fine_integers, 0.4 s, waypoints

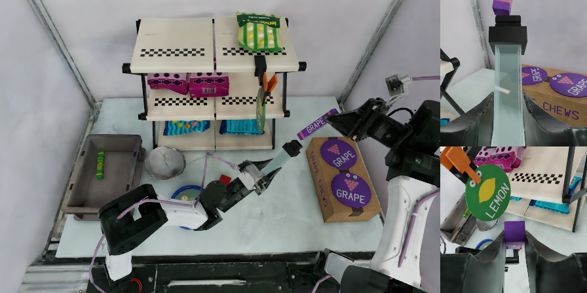R 307 -279 415, 78 61 -10, 50 -72 -47, 20. L 263 -153 249, 49 -80 34, -83 -55 -10, 28. Camera -129 18 925, 56 -2 -83, -2 -100 1
30687,-27919,41476,-19035,-1640,-14400,2002,26303,-15268,24925,12549,-7933,18963,2803

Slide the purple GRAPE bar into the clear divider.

30400,-27736,41048,-19065,-1587,-14318,0,26266,-15199,25233,12502,-7940,18951,0
